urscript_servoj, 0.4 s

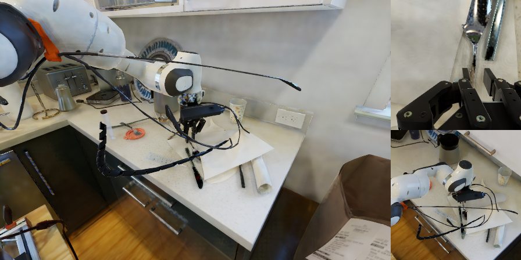R joints -16 27 14 -97 -7 123 -65, 662 -47 39, -3 1 -100, -89 45 3, 25. Camera 209 -494 475, 63 57 -52, 66 -75 -2
servoj([-0.2822, 0.4794, 0.2410, -1.6873, -0.1139, 2.1413, -1.1281])
rq_move(182)

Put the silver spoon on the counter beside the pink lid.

servoj([-0.2846, 0.4927, 0.2360, -1.7311, -0.1274, 2.2198, -1.1256])
rq_move(181)
